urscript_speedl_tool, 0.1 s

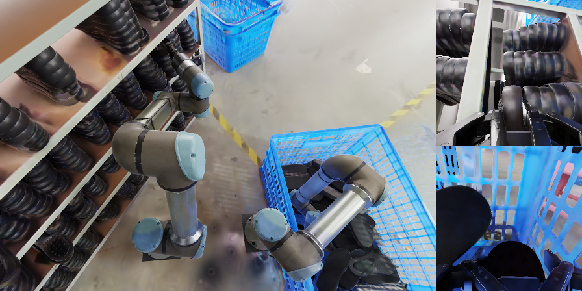R 413 1321 -48, -14 50 -85, -99 -11 10, 88. L -227 647 810, -53 14 84, 14 99 -8, 29. Camera 1452, -2 88 47, 100 2 0

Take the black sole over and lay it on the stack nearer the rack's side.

speedl(in_tool([-0.011, 0.002, 0.011, 0.21, -0.19, 0.21]), a=5) # right
rq_move(0) # right
speedl(in_tool([-0.004, -0.012, -0.002, 0.00, 0.00, 0.00]), a=5) # left
rq_move(199) # left
